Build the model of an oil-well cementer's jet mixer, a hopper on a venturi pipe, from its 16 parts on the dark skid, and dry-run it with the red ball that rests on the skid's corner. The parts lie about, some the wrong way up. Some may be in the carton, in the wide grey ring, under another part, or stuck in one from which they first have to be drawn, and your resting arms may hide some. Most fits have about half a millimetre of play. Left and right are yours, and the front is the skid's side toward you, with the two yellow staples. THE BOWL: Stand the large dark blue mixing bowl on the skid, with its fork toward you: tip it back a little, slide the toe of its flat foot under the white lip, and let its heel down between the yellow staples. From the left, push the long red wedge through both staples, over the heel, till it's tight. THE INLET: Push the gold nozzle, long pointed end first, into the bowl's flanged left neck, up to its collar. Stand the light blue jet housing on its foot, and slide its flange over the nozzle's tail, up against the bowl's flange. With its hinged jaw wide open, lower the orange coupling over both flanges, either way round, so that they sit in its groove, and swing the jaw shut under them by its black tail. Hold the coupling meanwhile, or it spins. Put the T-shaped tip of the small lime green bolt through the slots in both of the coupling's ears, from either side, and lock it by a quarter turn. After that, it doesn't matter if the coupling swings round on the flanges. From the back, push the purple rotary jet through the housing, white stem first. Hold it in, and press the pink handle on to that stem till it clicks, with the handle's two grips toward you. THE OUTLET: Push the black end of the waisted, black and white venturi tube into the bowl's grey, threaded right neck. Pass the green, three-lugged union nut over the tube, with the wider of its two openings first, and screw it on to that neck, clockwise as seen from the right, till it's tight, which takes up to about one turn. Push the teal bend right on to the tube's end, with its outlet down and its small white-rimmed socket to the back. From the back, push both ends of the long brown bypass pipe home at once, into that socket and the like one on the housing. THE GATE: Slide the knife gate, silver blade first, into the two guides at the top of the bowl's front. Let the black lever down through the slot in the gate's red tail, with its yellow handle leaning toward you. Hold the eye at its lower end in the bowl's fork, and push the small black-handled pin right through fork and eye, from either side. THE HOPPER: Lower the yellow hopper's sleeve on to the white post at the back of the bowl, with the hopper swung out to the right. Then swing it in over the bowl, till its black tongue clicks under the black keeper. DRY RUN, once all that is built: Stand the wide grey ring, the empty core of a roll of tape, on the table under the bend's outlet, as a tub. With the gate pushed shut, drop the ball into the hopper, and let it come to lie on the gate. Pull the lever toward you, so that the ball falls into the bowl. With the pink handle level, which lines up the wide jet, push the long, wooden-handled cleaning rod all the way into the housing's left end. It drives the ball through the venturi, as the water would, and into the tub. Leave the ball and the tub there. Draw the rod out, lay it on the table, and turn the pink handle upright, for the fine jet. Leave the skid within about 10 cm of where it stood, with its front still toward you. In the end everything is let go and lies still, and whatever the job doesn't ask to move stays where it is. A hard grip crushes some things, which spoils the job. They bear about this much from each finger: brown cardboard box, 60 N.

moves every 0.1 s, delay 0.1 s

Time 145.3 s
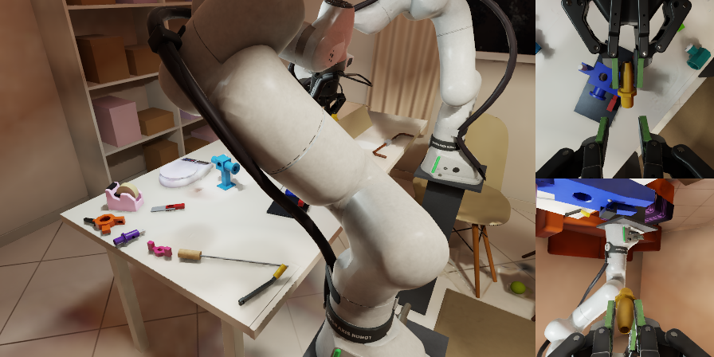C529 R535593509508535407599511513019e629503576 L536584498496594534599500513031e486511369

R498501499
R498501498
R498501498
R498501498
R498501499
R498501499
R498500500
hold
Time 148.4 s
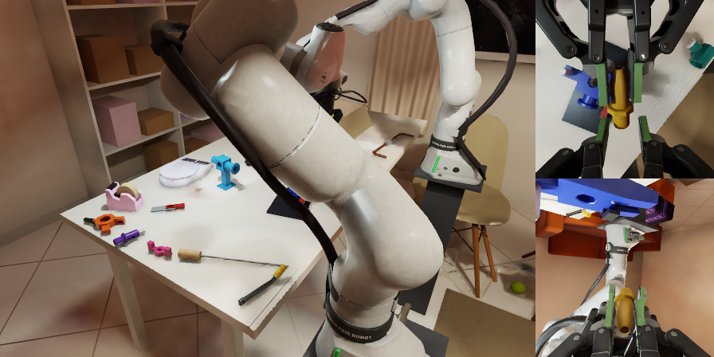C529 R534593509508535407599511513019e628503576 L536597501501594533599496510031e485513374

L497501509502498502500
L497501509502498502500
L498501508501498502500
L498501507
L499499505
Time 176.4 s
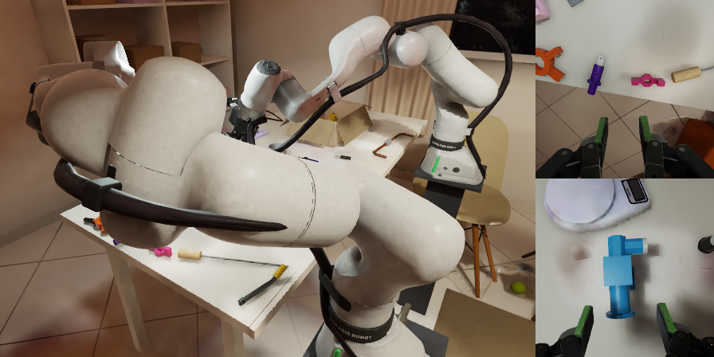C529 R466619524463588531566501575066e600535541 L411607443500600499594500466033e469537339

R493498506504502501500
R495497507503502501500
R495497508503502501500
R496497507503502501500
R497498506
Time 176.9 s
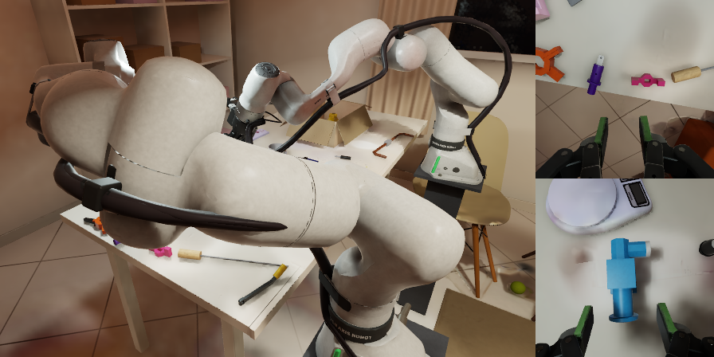C529 R465619524463587533566500575066e599537540 L411607443500600499594499466033e469537339

R498499503
hold
hold
hold
hold
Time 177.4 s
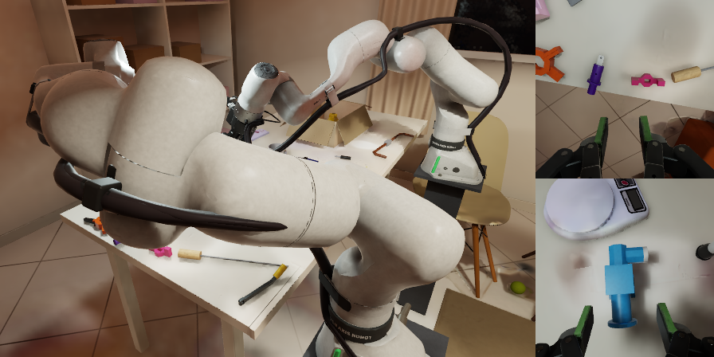C529 R464619525462586535567499574066e599538540 L411607443500600499594499466033e469537339

hold
R496511500499498499500
R492522500498497499500
R488530503498497499500
R485534506498497500500
R482534508498496500500
R479532509498496501500
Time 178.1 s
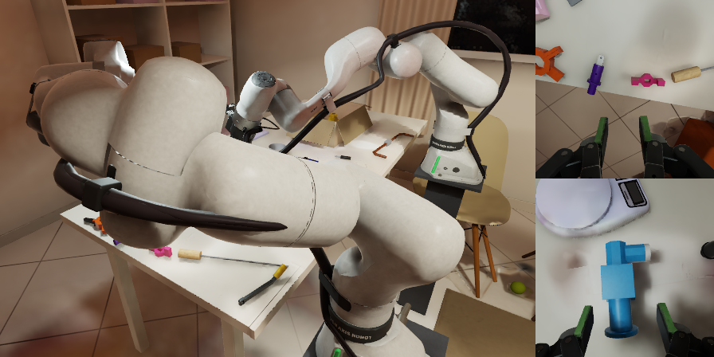C529 R463627526464586536568498574066e597544540 L411607443500600499594499466033e469537339

R480526508498496501500
R481522506498496502500
R484513503497496502500
R488506500497496501500
R490501499498497501500
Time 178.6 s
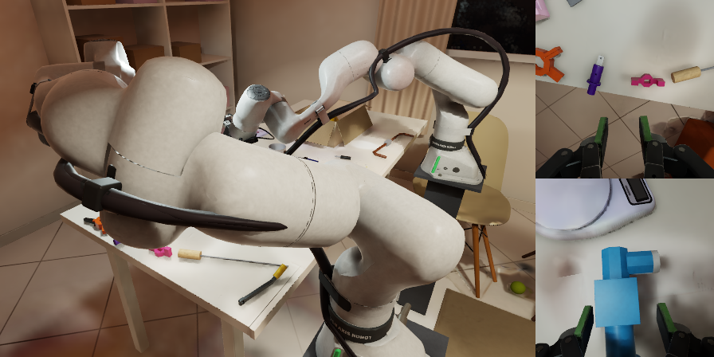C529 R459636529464586535567498574066e594553541 L411607443500600499594499465033e469537339

R492499498498497501500
R494500498498497500460
R496501499498497500460
R497502499498497500460
R498502499498498500460
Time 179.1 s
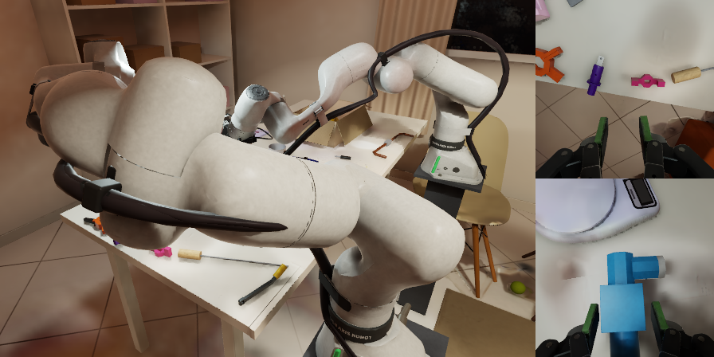C529 R457636529463586535566499575055e593555541 L411607443500600500594499466033e469537339

R499501499498499500460
R500501499499500500460
R500501499499500500460
R500501499499500500460
hold
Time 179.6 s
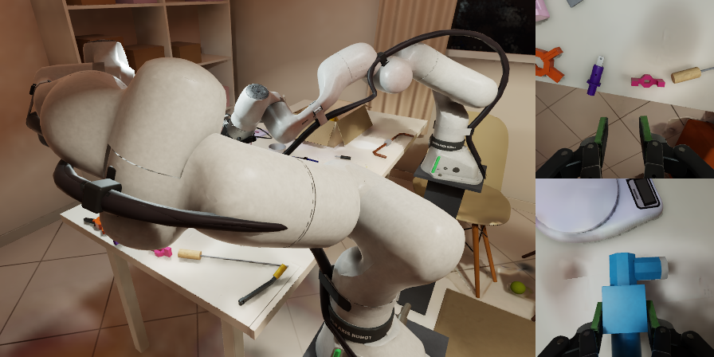C529 R457636529462586533565500576041e593555541 L411607443501600500594499466033e469538339

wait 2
R501501499
R501498499
R501494499
R501483499
R501471499
R501472500
R502473501
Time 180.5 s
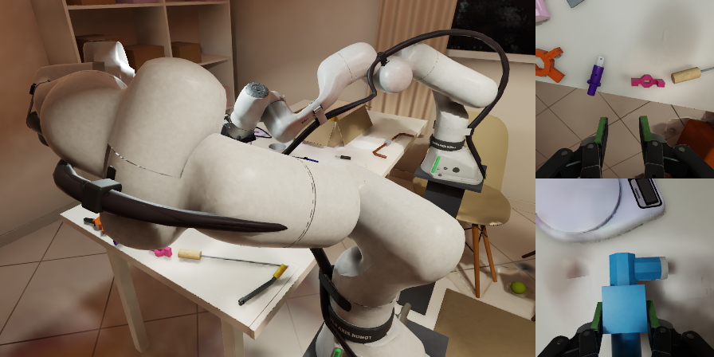C529 R456635529462587532565501576041e593555541 L411607443500600500594500465033e469538339

R503478502
R504483502
R505486503
R505486503
R505487503
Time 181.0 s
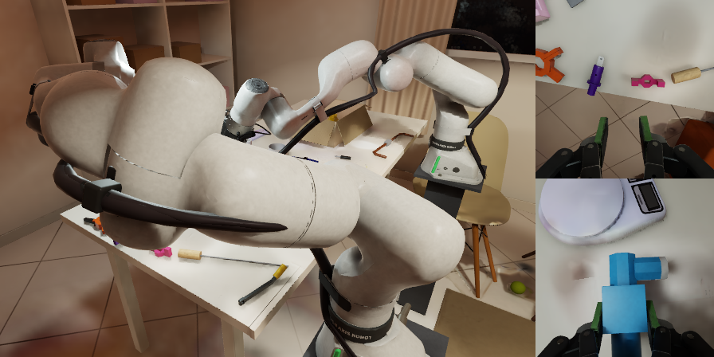C529 R456631528461587531565502576041e594553542 L411607443500600500594500466033e469538339

R505490502
R505495501
R504499501
R503502501
R501503502
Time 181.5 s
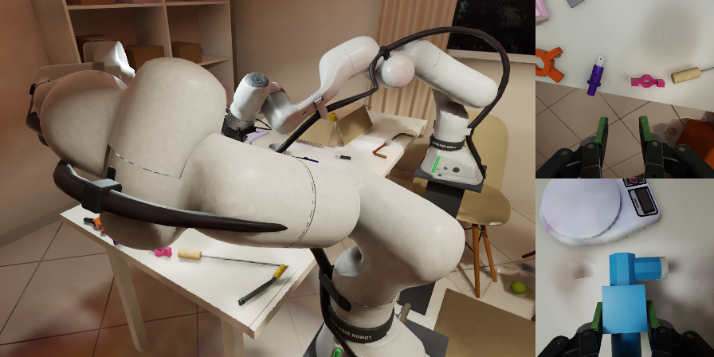C529 R457628529462587532565500576041e594551542 L411607443501600500594500466033e469538339

R500501501
hold
R498498501
R498498501
R498499501
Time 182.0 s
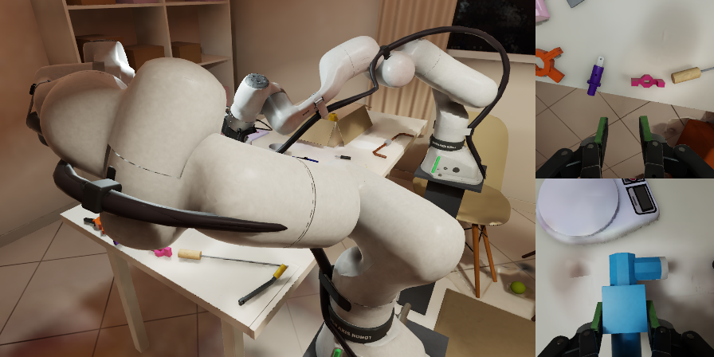C529 R457629529463587532565500576041e594550542 L411607443501600500594500466033e469538339

hold
hold
hold
hold
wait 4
Le506487503
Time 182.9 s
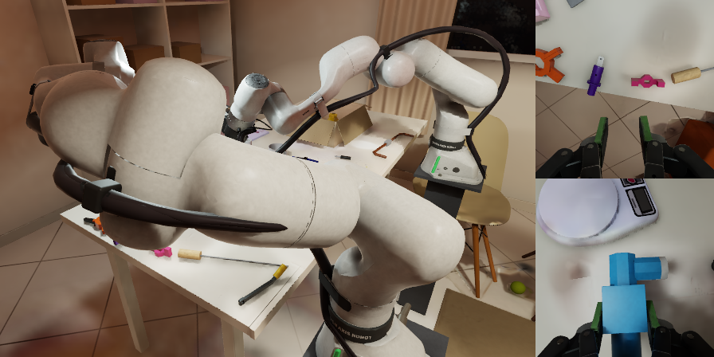C529 R457628529463587533565500576041e594550542 L411607443501600500594499466033e469537339

Le512473507
Le518461512
L498499497e525450517
L496496494497501503500e529445522
L495494494496501504500e532444527
L496494496497500504500e532448530
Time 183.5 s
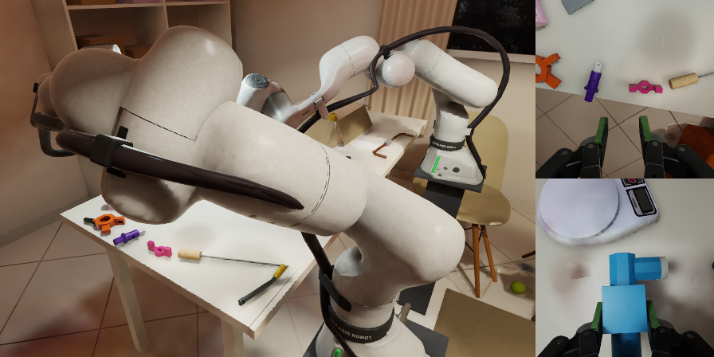C529 R457628529462587532565500576041e594550542 L412608444503600503594498466033e474528342

L498495499497500503500e531454533
Le529462533
L501502502e527469532
L502505502e525474531
L503506502e524478531
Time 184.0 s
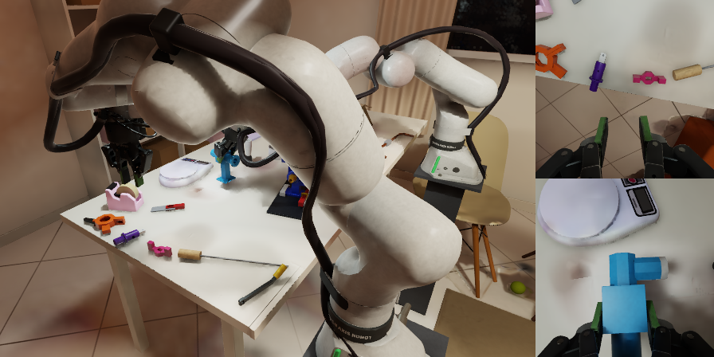C529 R457628529462587532565500576041e594550542 L410605443498600498594501466033e485511354

L503506502e524481532
L503505502e525483534
L503503503e527484536
L503501503e529485538
L502499502e530487540
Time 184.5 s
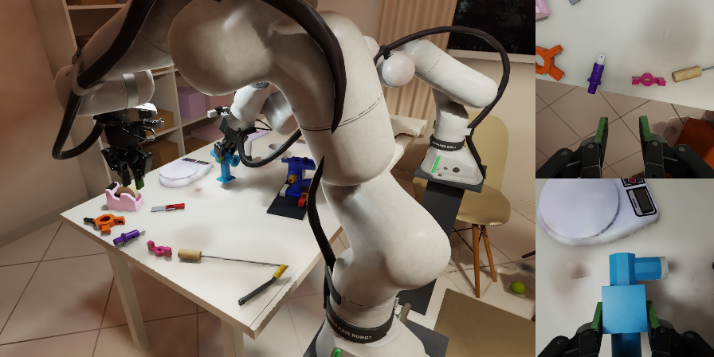C529 R457628529462587532565500576041e594550542 L410607443500600499594500466033e494504366

L502498502
L502499501
L501502501
L499505500
L498505500
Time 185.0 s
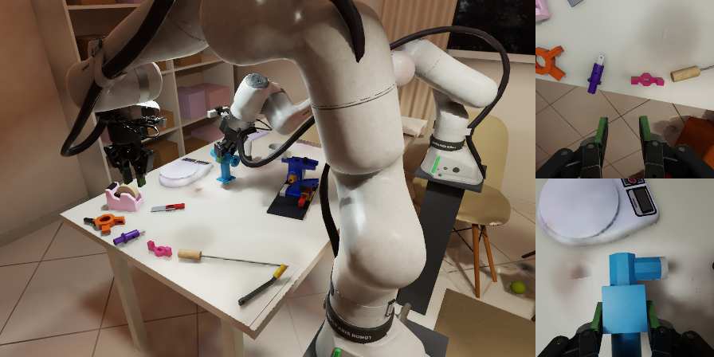C529 R457628529462587532565500576041e594550542 L411606443499600499594501466033e502501374

L499503502
L500501504
L500501505
L499501504
L498501502
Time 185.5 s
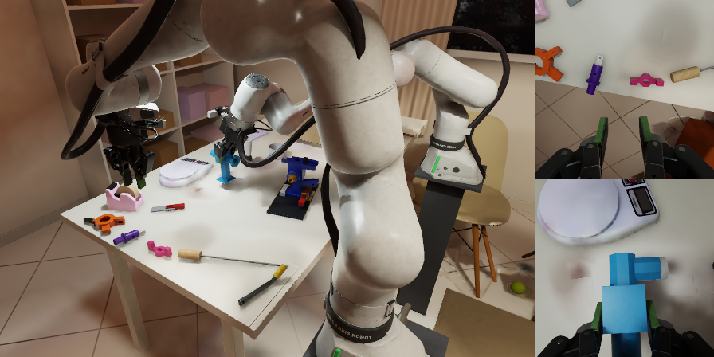C529 R457629529462587532565500576041e594550542 L411607443500600499594500465033e502501375

L497501501
L497500501
L498500501
L498499502
L498499501
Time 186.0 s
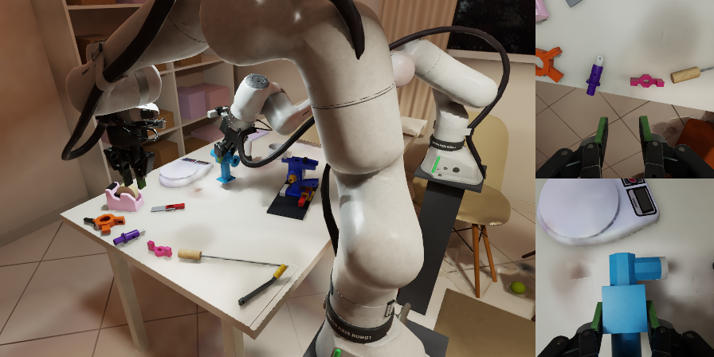C529 R457629529462587532565500576041e594550542 L411607443500600500594500465033e501501375

hold
hold
hold
hold
hold
R508491491500494498490 L495508501504496501515
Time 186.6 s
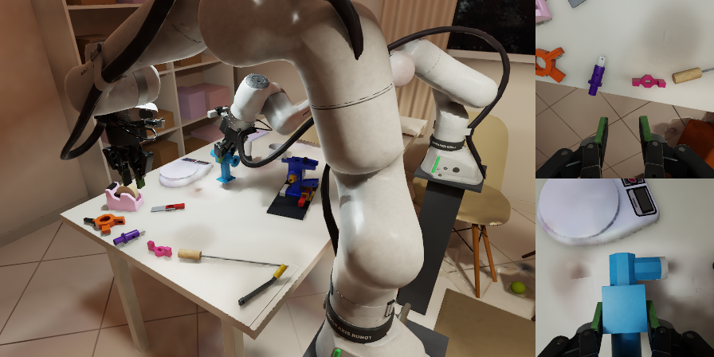C529 R457629529462587532565500576041e594550542 L411607443500600500594500466033e501501375

R516481482500489496490 L488515503509491502515
R521477479500486495490 L485519503510489503512
R529479477499481493490 L482527502513485504500
R534484478499477492490 L480531502515482504500e482508482
R537491479499474491490 L479534503517480504500e478511478
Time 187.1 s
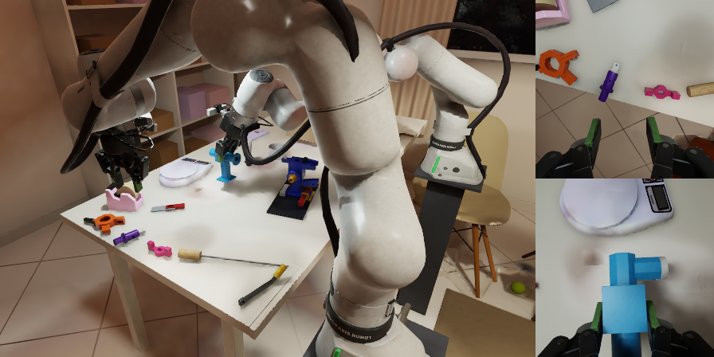C529 R459624522460588526555500584041e596545542 L405612445496599511597506475048e497503374

R540495480499473490490 L478535504519479504500
R541497479499472491490 L477535505519479503500
R541497478499471491490 L479535508520479502500
R542497478499471491490 L480533510521480501500
R542497478498471491490 L480532511521480500500
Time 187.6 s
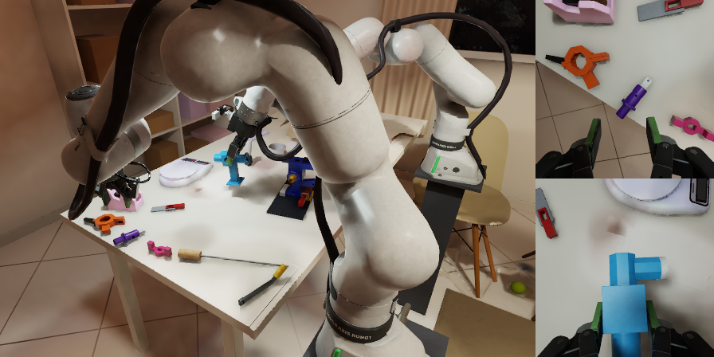C529 R466623514460591513524497597041e599535546 L394624447487594531599514501048e488509368

R542497477498471492490 L479532510522481499500
R541497477498471493490 L478532510522482499500e463539472
R541497477498471494490 L477532510523483498500
R541497477498471495490 L475531510524483498500
R541496477497471496490 L472530512525483497500
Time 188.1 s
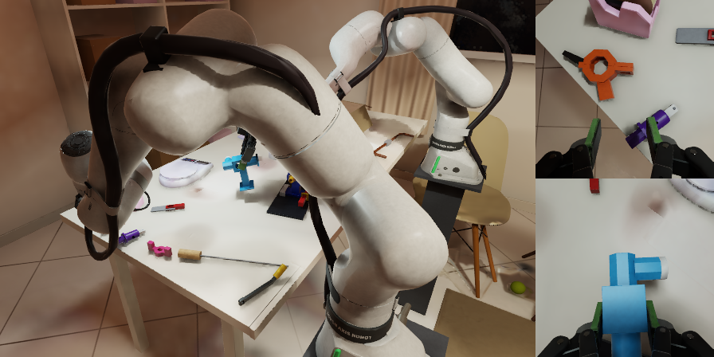C529 R474623505464593499493498600041e602529551 L387636449479585548597510524048e477520361

R540496478497471497490 L470529514525484497500
R540496478497471498490 L477519513519489499500
R540497478497471499490 L484508511512493500500
R540497478497471500490 L490499510507497501500
R540498478496471501490 L495491509504499502500
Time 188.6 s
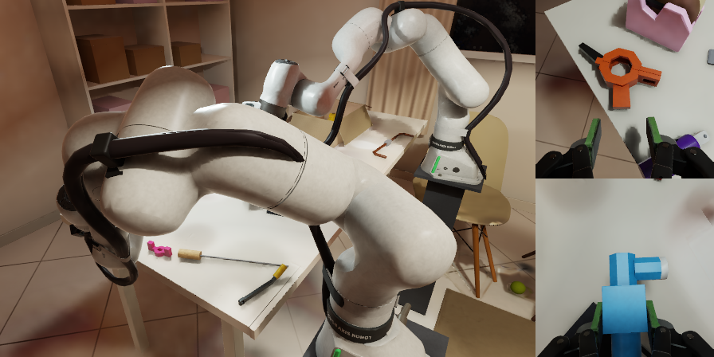C529 R484623495469593483455502589041e604525558 L379648450473573563591497542048e466540350

R540498478496472502490 L497489508502500502500
R539498478496472502490 L499490505
R539498478496472502490 L501494503
R538498477496472503490 L502497500
R537501475495472503490 L502499499
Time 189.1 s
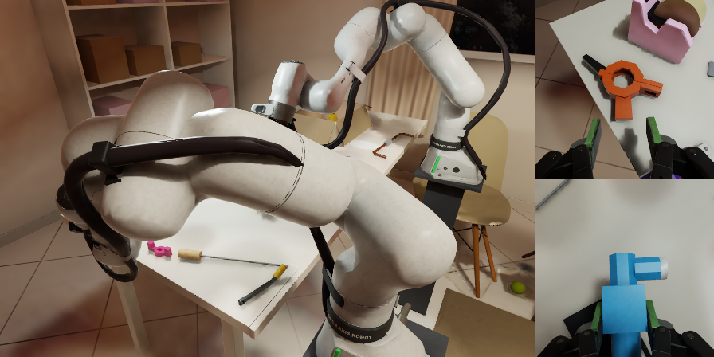C529 R494622487474591469427503569041e605524565 L377646453472570565590497543048e465541350

R537504473494472503490 L503500498
R534514474494475503490 L503501498
R530520477495480502490 L503501499
R526523480495485502490 L503500499
R523521482496488501490 L503500499
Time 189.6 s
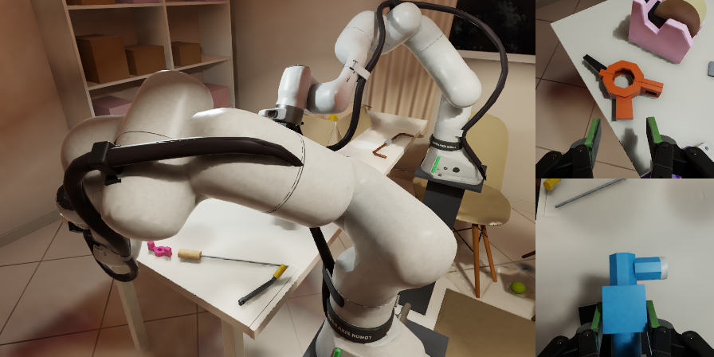C529 R503625479480589458410501545041e604525570 L377646452471570565590497543048e465541349

R520517485497490501490 L502500499
R516510489498493501490
R514507494498494501490
R514506498499495501490
R515507501499496500490
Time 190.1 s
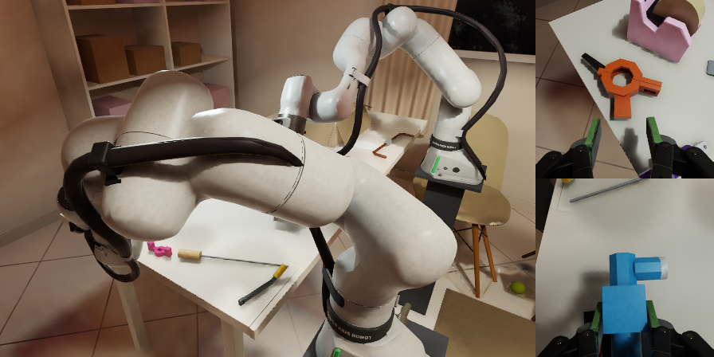C529 R506630476483587454407501537041e602529571 L378646452472570565590497543048e465541349

R516508503499496500490
R516508503499496500490
R516507502499496500490
R515505499499497500490
R513503497
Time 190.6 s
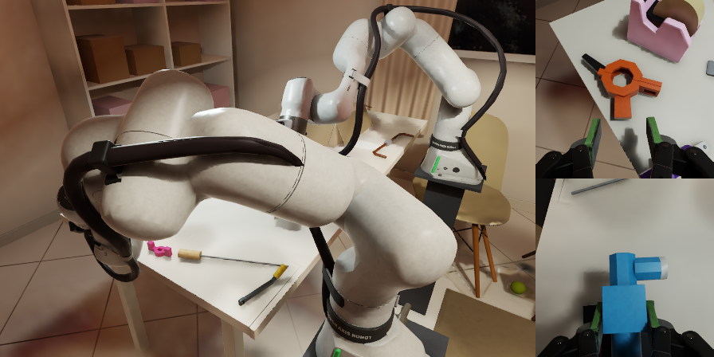C529 R508632478483587454406500535041e602529573 L378646452471570565590497543048e465541349

R512502496
R512502496
R511502496
R510502497
R507501499
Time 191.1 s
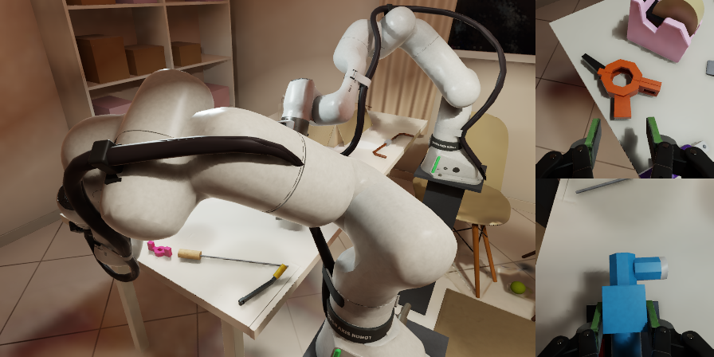C529 R509633477484587453406501534041e602529574 L378646452471571565590497543048e465541349

R504500500
R501499501
R500498501
R500498501
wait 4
R499500501500500501490
R498502502501500502490
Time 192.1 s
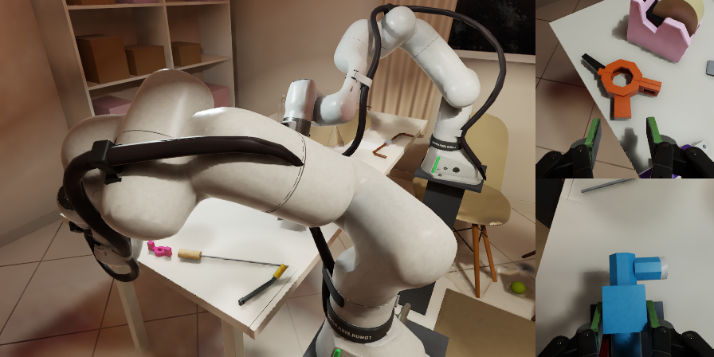C529 R511633477484586452406501533041e603529574 L378646452471571565590497543048e465541349

R499502502
R500503503
R500503506
R501503509
R501503510
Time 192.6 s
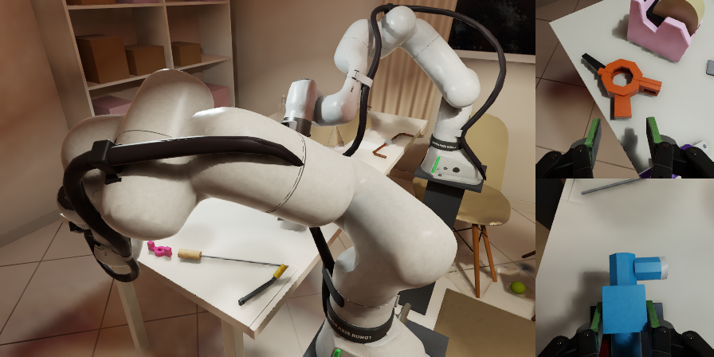C529 R511633477483586452405500533041e603528574 L378646452471571565590497543048e465541349

R501503510
R502502509
R502502508
R503502509
R503502511
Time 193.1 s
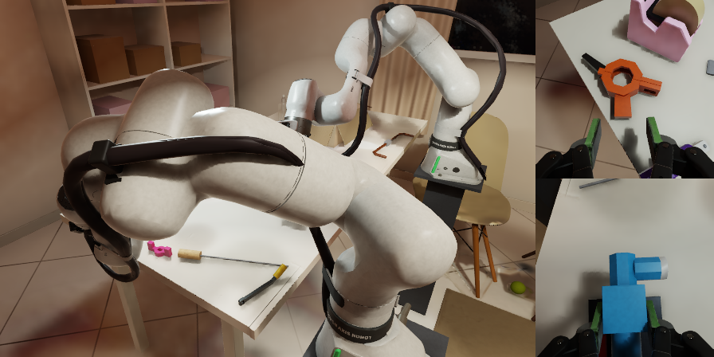C529 R511633480483586452406499533041e603528576 L378646452471571565590497543048e465541349

R504501513
R505502517
R505503517
R505504519
R506506522503500498490
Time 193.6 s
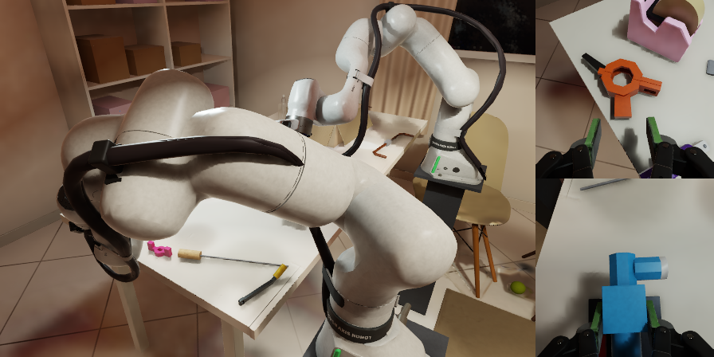C529 R511632480481585451406498533041e604527577 L378646452471571565590497543048e465541349

R506507524504500498490
R506508526504500498490
R506510529505500497490
R507511531506500497490
R507511530506501497490
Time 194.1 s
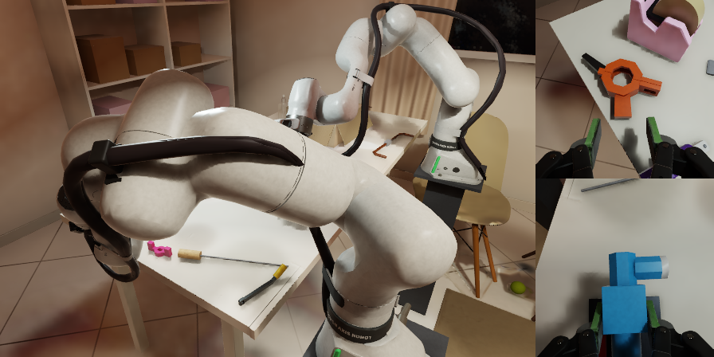C529 R511632480481585450405498533041e604527577 L378646452471571565590497543048e465541349

R507511530506500497490
R507512530506500497490
R507512530506500497490
R507512530506500497490
R507512530506500497490
R507512530506500497490
R507512530506500497490
R506512529507500497490
R505513528508500496490
R504513528509500496490
R503514527509500496490
R504514527511499495490
R504515527512498495490
R505516527513497495490
R504515528513496495490
R503515529513499495490
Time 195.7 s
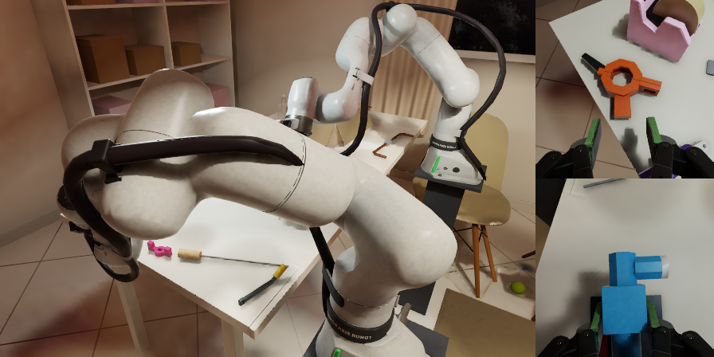C529 R512632480484586452405499530041e604527576 L378646452472571565590497543048e465541349

R502515530513501495490
R501516531513503495490
R501516531513505495490
R500515532511506496490
R500513532509506496490
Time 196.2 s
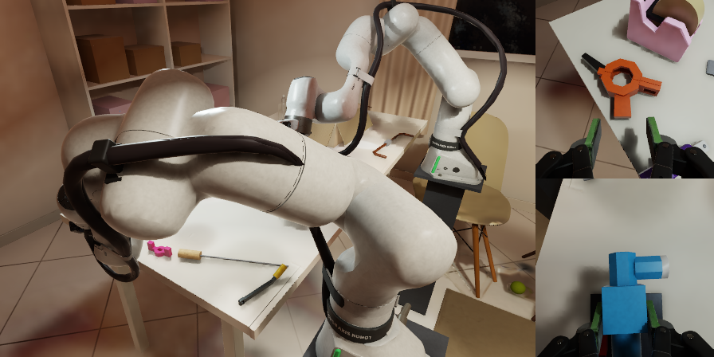C529 R512633480485588456405498530041e604526574 L378646452472571565590497543048e465541349

R500513532507507497490
R500512532506507498490
R501512532505505498490
R502511532504502499490
R503511532503501499490
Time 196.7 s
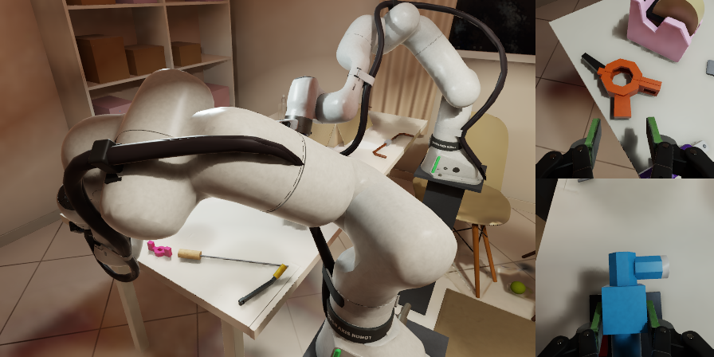C529 R512632480483588456406499533041e605525573 L378646452472571565590497543048e465541349

R504511532502499499490
R504512532504499498490
R504513533506500497490
R503515533507501496490
R504515533508501496490
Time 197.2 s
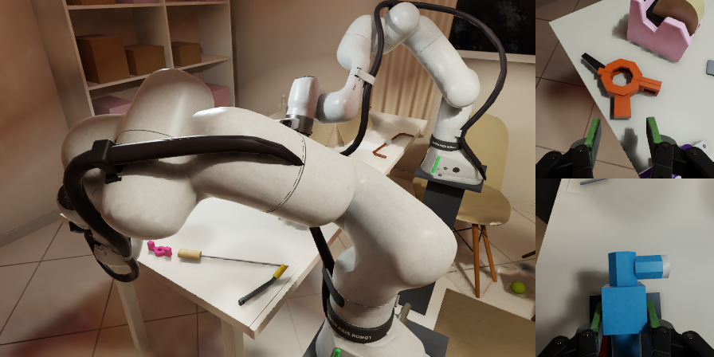C529 R512632480482587455405498532041e605525574 L378646452472571565590497543048e465541349

R504515533508501496490
R504515533508501496490
R504515533508501496490
R504515533508501496490
R504515533508501496490
R504515533508501496490
R504515533508501496490
R504515533508501496490
R503515530508501496490
R502514526507501496490
R501513522507501496490
R501512518506500496490
R500511514506500496490
R499510510505500497490
R498510507505500497490
R498509505504500497490
R497508503504500497490
R497508500503501497490
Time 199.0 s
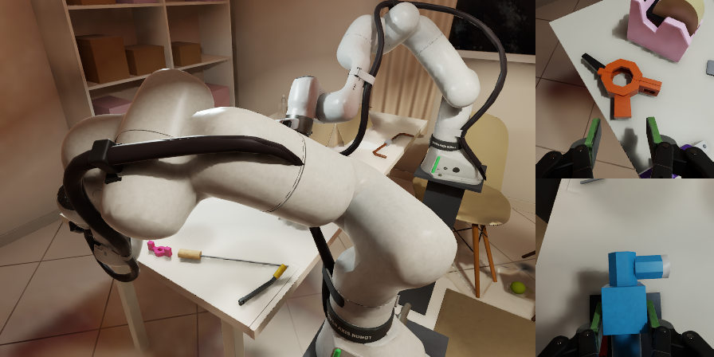C529 R512632480483588455405498532041e605525574 L378646452472571565590497543048e465541349

R496507497503501498490
R496506496502501498490
R495506496502501498490
R495505497502501498490
R494505498502501498490
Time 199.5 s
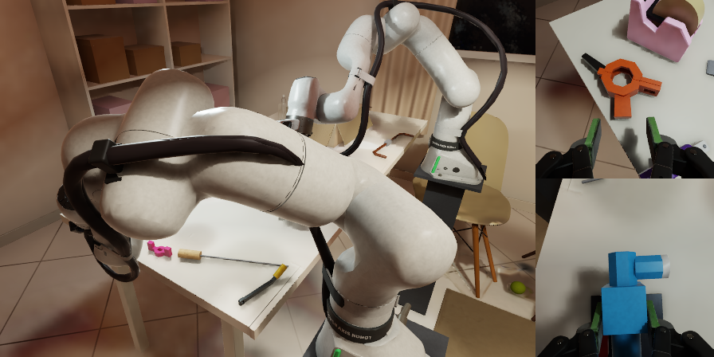C529 R512632479483588455405498531041e605525573 L378646452472571565590497543048e465541349

R494505499502501498490
R495505499502501498490
R495506499502501498490
R496505498
R497503497
R498502498
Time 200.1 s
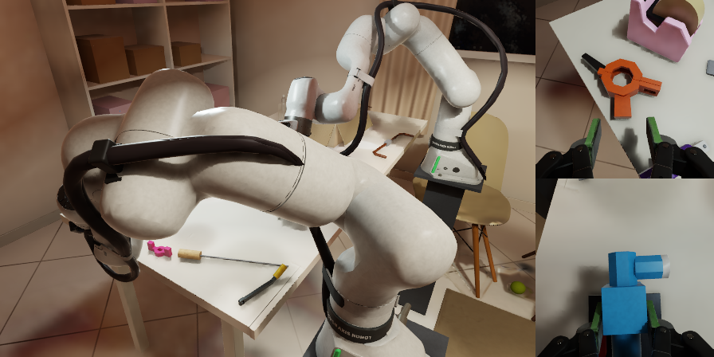C529 R511633479484589457405498532041e604526572 L378646452472571565590497543048e465541349

R499502499
R499502500
hold
hold
hold
